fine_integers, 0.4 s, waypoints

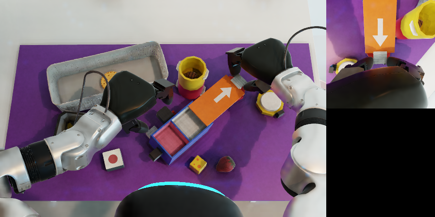R 406 -116 66, -4 33 -94, 68 70 22, 24, tips -30 68 135, -29 99 127, -56 41 57. L 297 52 110, 6 -38 -92, 77 -57 28, 52, tips 6 52 133, 7 114 137, 44 42 57. Camera 13 6 855, 37 4 -93, 8 -100 -1
40580,-11552,6633,-10639,-27514,-4481,2448,-3026,6750,13473,-2886,9905,12652,-5637,4053,5678,29661,5225,11028,24917,11850,-1621,5239,644,5212,13339,700,11357,13660,4351,4228,5719

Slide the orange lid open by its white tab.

40552,-11489,6598,-10643,-27493,-4508,0,-3021,6802,13458,-2890,9916,12655,-5637,4054,5676,29673,5150,11033,24903,11815,-1619,5903,638,5230,13338,695,11327,13657,4350,4229,5713
